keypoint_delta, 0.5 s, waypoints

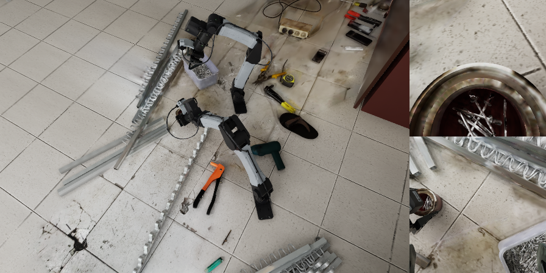R -77 977 1079, -48 87 -6, -12 1 99, 98. L -128 1244 927, -49 66 57, 76 0 66, 73. Camera 1282, 0 85 53, 100 0 0

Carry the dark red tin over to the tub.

R500500500501500495500500504 L500501502497499497505498506
